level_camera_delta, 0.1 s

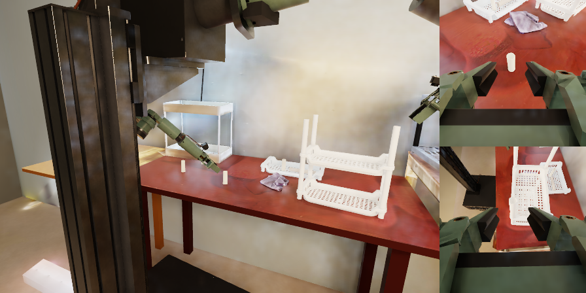R 561 93 722, -54 80 28, 47 1 88, 46. L -16 349 1024, 70 68 20, 26 1 -96, 45. Camera 429, 0 24 97, 100 -1 0

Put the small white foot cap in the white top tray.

R500503500500500500501 L507505503500501500495
